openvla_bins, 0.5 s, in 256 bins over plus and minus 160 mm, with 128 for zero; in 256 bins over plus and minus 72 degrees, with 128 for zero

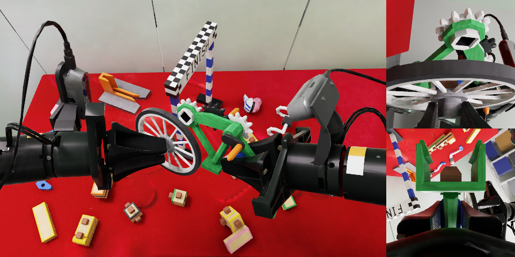R 59 43 377, -79 -2 61, -55 47 -69, 24. L -51 30 366, 97 -1 25, 18 -64 -75, 16. Camera 693, -4 -52 -85

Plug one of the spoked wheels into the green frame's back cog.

128 128 128 128 128 128 0 136 118 133 114 131 122 0
